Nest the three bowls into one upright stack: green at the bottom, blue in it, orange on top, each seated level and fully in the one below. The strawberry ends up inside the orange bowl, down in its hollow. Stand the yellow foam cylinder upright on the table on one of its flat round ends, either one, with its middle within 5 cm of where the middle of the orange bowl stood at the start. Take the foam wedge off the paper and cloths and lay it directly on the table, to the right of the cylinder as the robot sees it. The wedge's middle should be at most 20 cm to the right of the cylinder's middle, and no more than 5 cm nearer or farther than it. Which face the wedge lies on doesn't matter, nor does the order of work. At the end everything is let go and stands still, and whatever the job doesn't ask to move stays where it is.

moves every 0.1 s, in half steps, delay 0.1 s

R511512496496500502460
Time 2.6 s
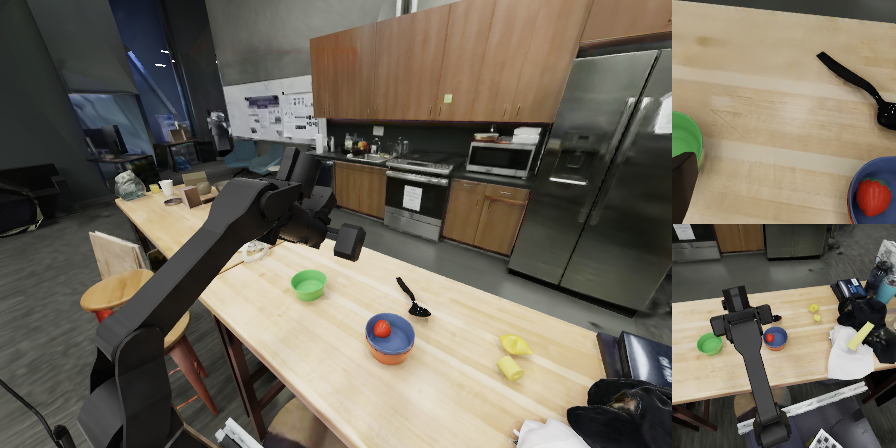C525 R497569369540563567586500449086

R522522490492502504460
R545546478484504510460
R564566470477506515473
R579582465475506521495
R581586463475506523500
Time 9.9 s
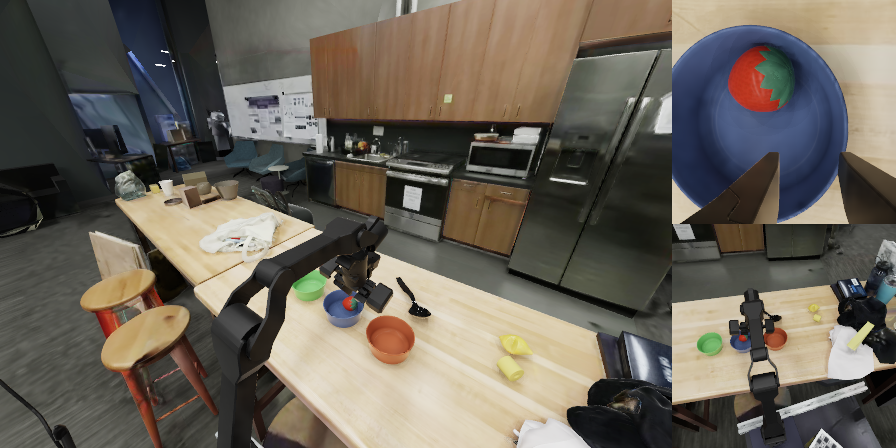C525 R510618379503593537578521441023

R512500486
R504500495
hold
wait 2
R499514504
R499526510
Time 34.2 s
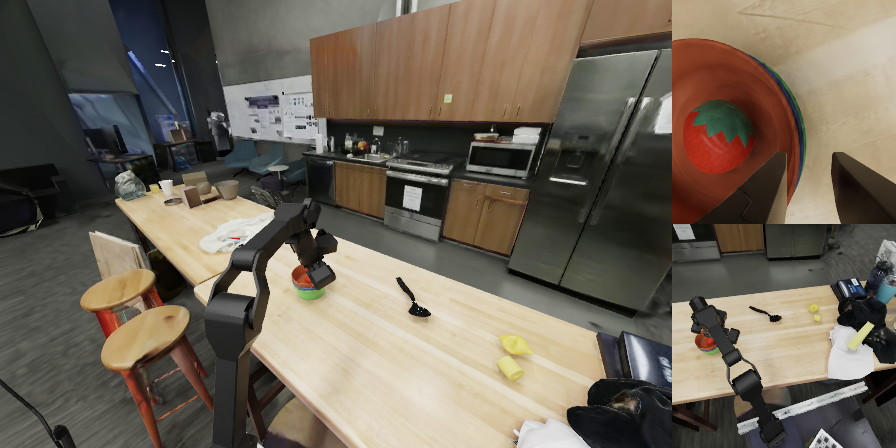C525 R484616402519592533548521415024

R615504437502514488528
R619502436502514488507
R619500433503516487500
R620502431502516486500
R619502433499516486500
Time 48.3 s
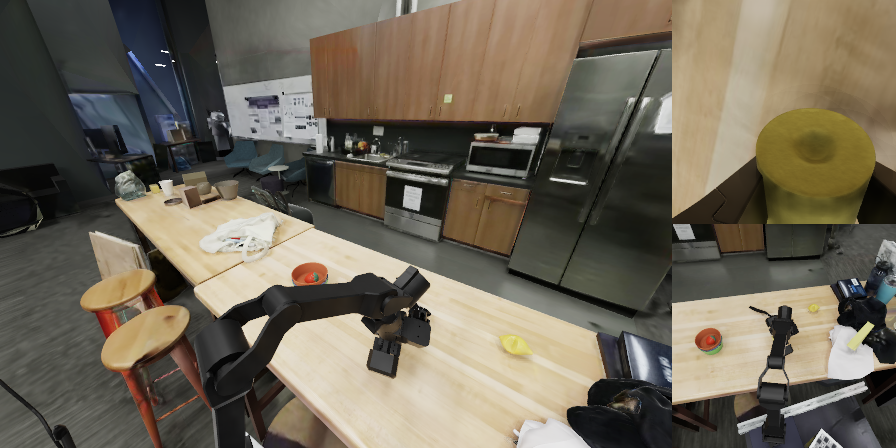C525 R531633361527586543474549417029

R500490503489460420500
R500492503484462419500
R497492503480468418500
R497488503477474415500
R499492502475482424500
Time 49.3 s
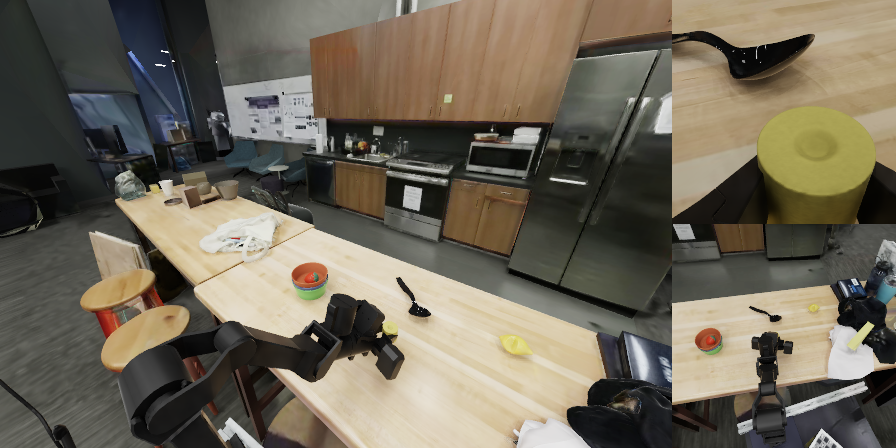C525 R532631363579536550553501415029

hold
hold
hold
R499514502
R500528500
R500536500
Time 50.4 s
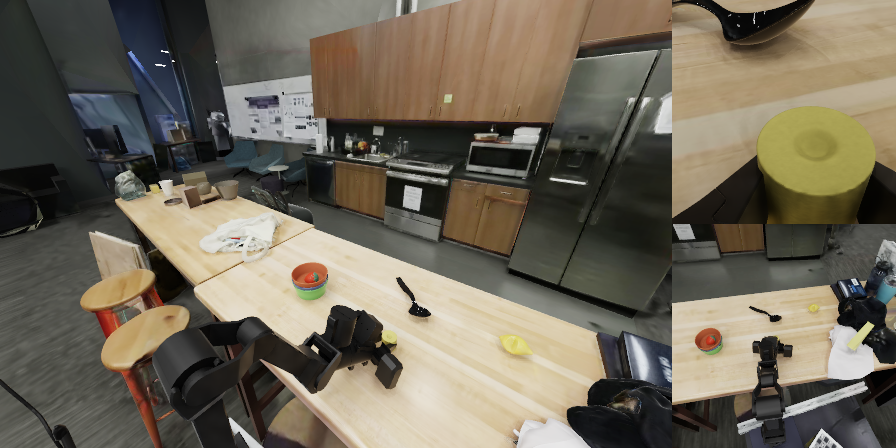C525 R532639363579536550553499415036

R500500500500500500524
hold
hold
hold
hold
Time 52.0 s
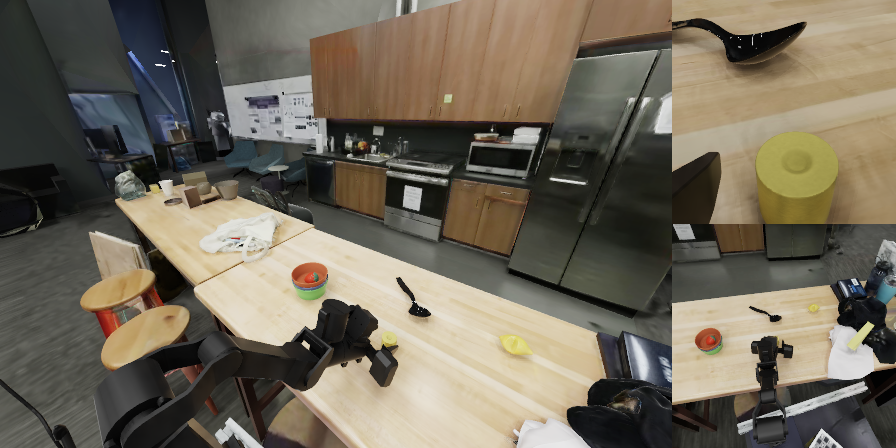C525 R528630358580536548552499415065

R556442414495526506500
R563440409494528508500
R565442403495528506500
R565448401495528506500
R563458396496528507500
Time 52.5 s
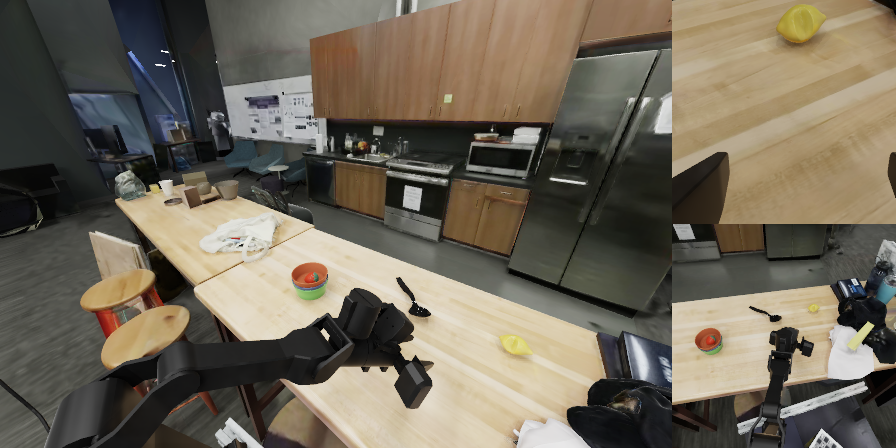C525 R543615336587543527530498405062

R563466394497530510500
R560478388497530510500
R560486388498528509500
R559492385498526509500
R557494386498526509500
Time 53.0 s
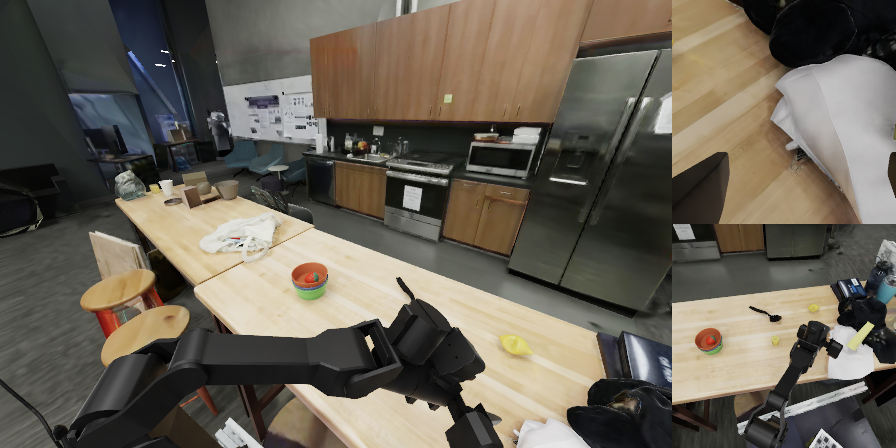C525 R559609308587550503505497400062

R549496398499522507500
R542498413500518506500
R530496442499512504500
R518498463499508504500
R507500485
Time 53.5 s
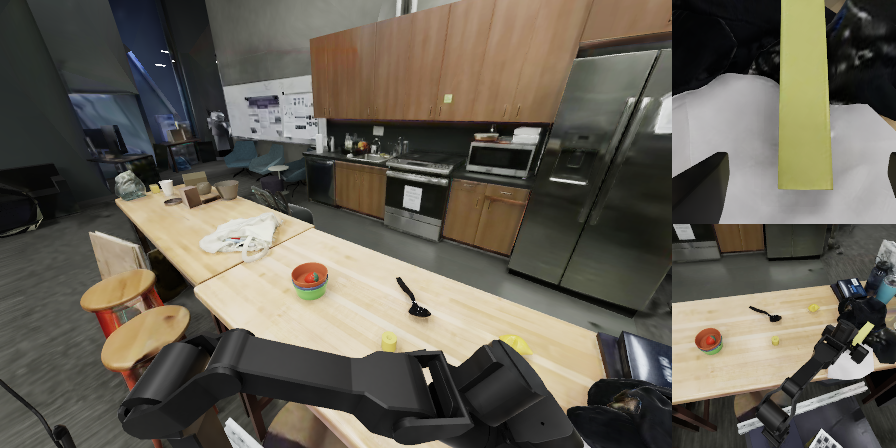C525 R569609287583555489489497401062

R502500494
hold
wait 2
R513510497
R524520496
R546540495
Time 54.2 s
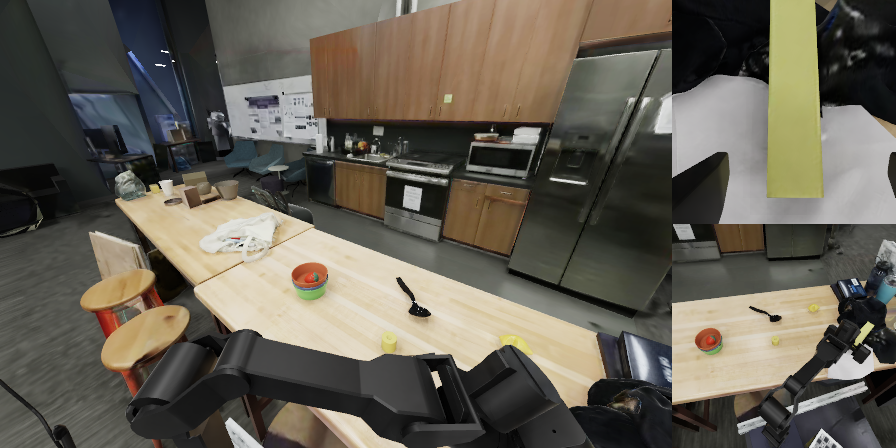C525 R571610285582555488488496401062

R563554493
R558554494
R545550496
R535546495
R531546494
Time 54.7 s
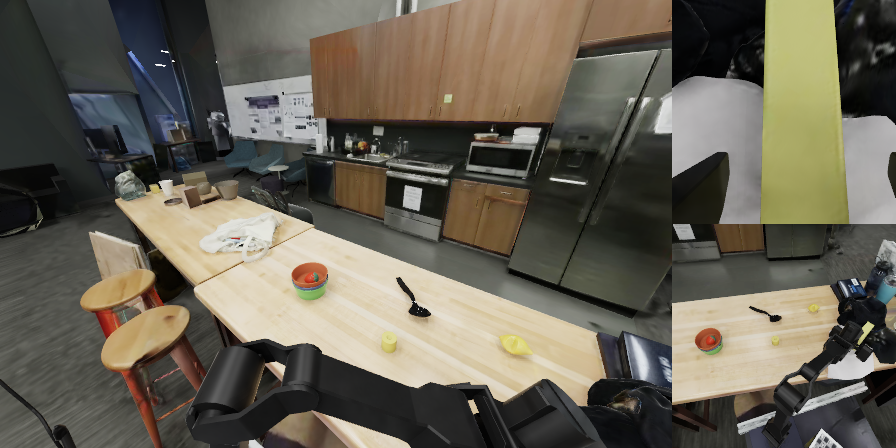C525 R583623283582556488488496401062

R523536498
R518528500
R510514501500498500466
R504504498500498500466
R502498501500500500480
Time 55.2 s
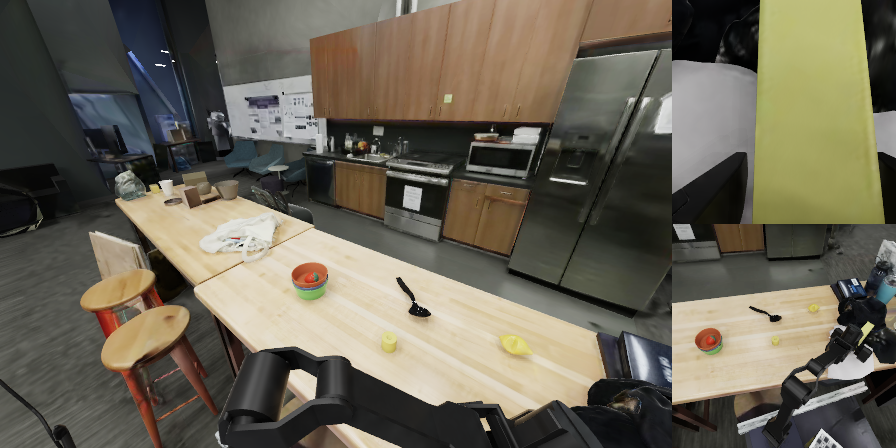C525 R588630283582556488488496401039

hold
hold
hold
R500500500500500500506
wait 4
R496488499
R492476501
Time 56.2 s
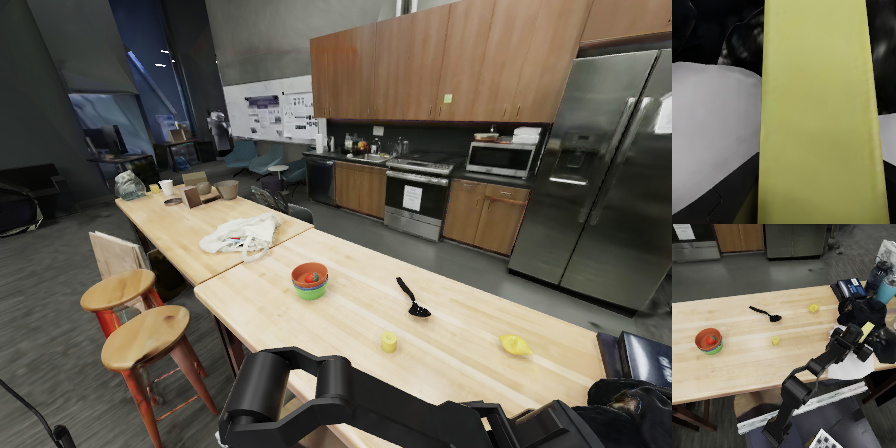C525 R588630283582556489489496401031

R485450506
R479428506
R469434524500494500500
R465450539501492498500
R474476541500492500500
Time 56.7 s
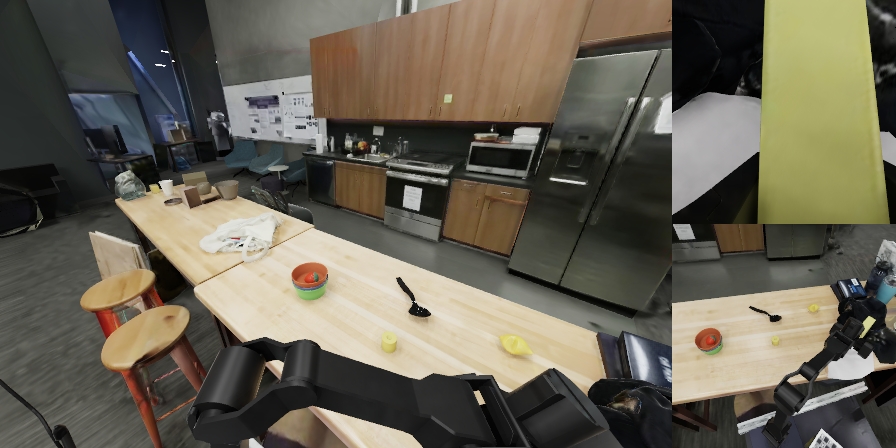C525 R583617286582556490491496401031

R483490530500494500500
R493498512
R497498503
hold
hold
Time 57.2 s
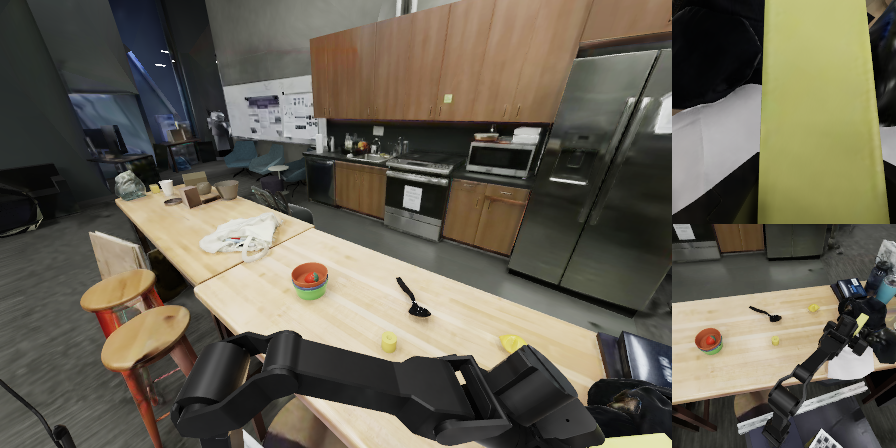C525 R580615291583556493495496400031

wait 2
R490502515503498505500
R481504531504494511500
R463508569507490526500
R447510597510488537500
R436512616510486545500
R432518618507484548500
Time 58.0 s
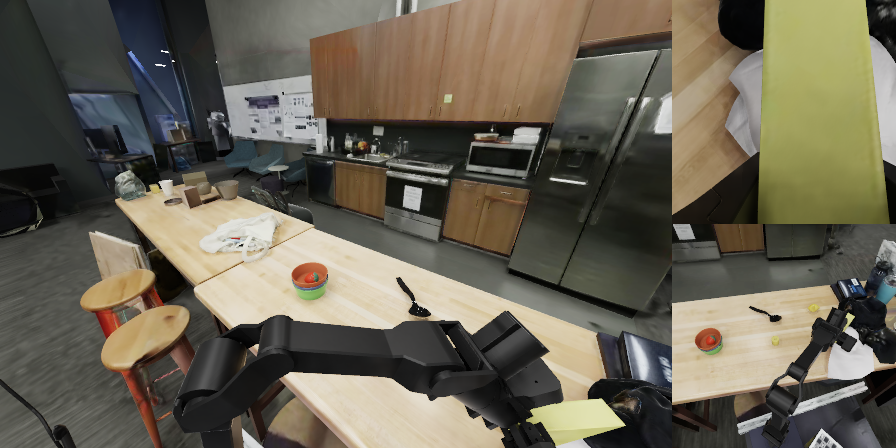C525 R571616306570572502501501400031

R431524617503484549500
R431534617499486551500
R436546611494488547500
R440554603491488545500
R456554578491490532500
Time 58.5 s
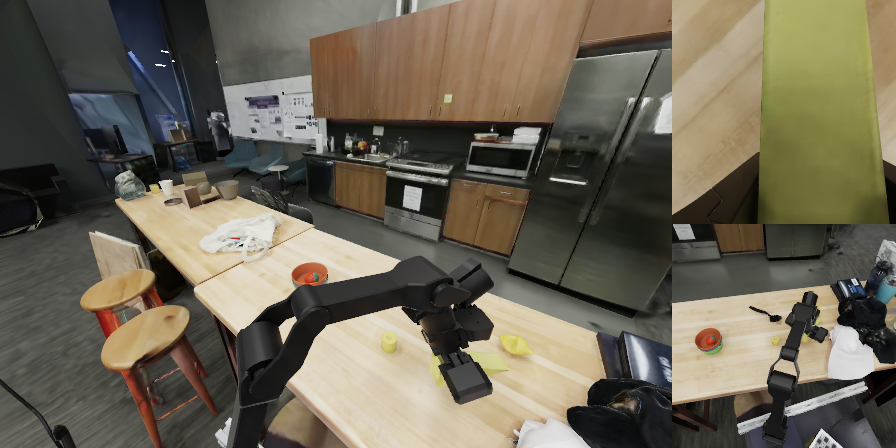C525 R553623335534594507512503401031

R471550554492494522500
R487546525497498510500
R496542507
R501534498
R502522501
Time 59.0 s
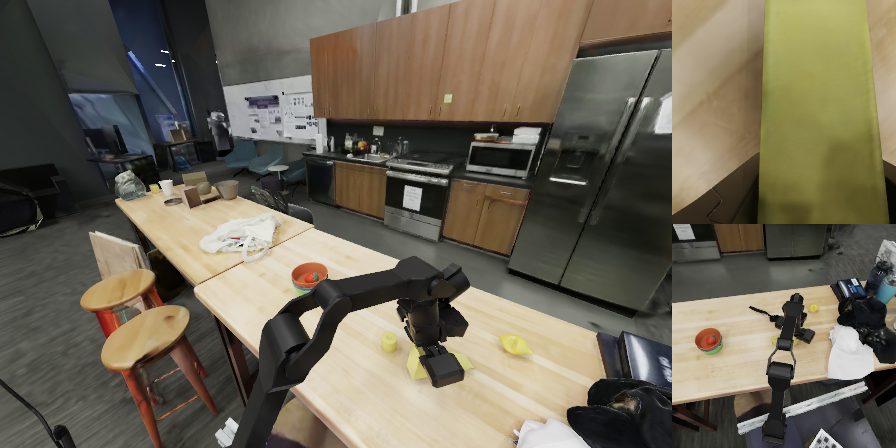C525 R548635344521598504515501401031

R500510500500500500531
R500502500500500500531
R500502500500500500520
hold
hold
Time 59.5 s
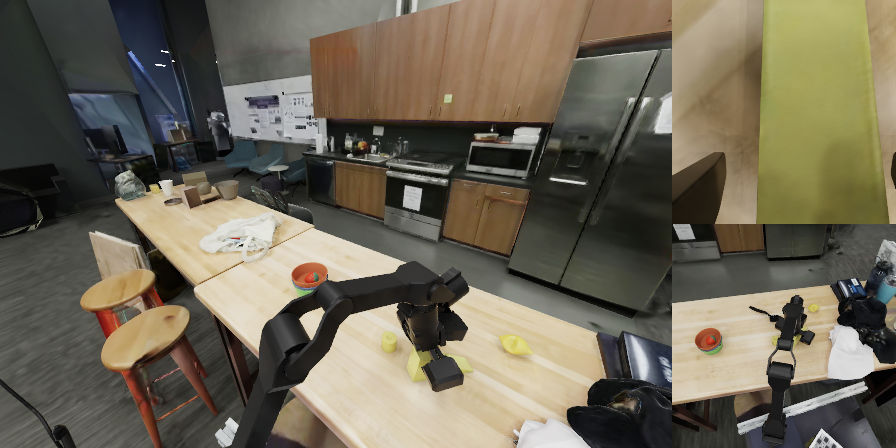C525 R548637344521598504515501401063

hold
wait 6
R497484500
R496468499
R493440496
R488420495501498498500
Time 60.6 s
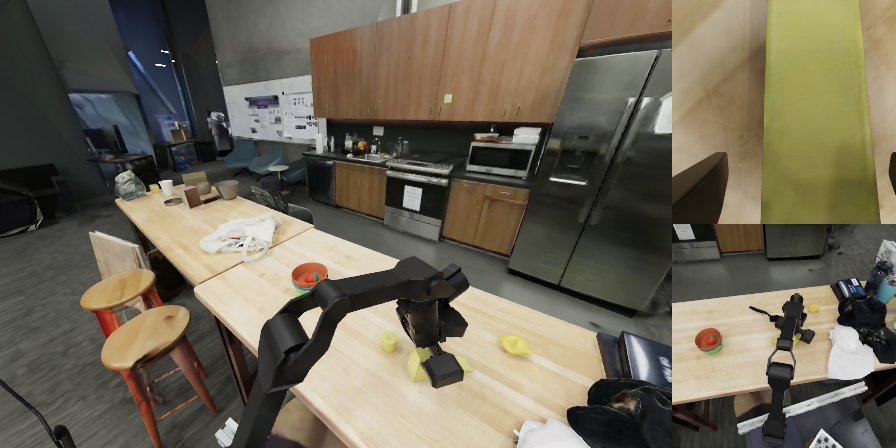C525 R547633344521598504515501401062

R472408487506482484524
R458406478512466471524
R452418473512458461512
R452426473512460458500
R465452479506472468500
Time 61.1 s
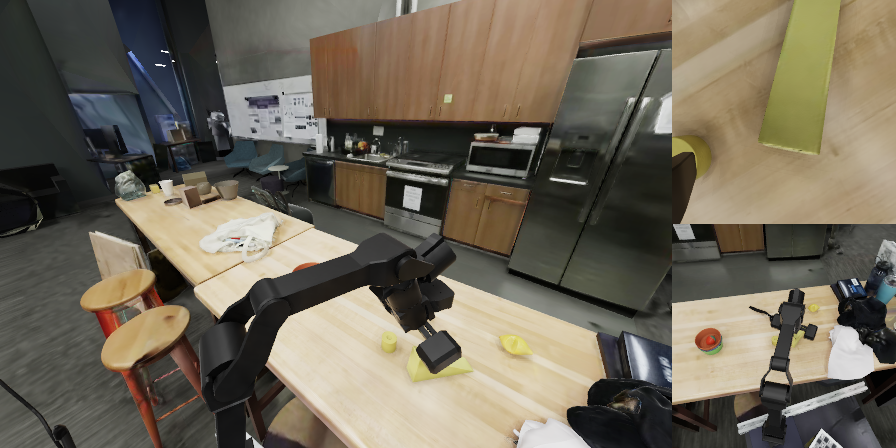C525 R539611340538591519537503407087

R478468489504482480500
R490486494501492493500
R497496497
hold
hold
